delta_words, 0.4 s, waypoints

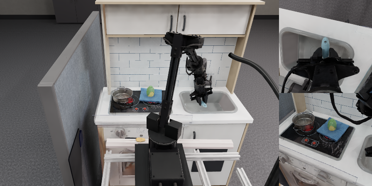R 271 530 789, 23 97 7, -94 24 -23, 17. Camera 576, 0 53 85, 100 -1 0

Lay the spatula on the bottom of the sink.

R right 89 down 19 away 41 cw 12 tipright 5 close 17
